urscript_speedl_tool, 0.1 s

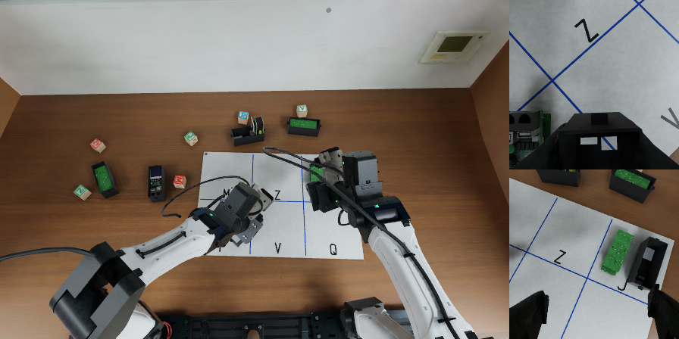R 174 720 327, -23 78 58, 93 0 36, 79. L -1 834 273, 35 86 37, 73 0 -68, 40. Camera 899, 0 89 45, 100 0 0

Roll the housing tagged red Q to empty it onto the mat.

speedl(in_tool([0.003, 0.000, 0.004, 0.04, 0.00, -0.01]), a=5) # right
rq_move(43) # right
speedl(in_tool([0.003, 0.001, 0.001, -0.01, 0.03, 0.00]), a=5) # left
rq_move(186) # left
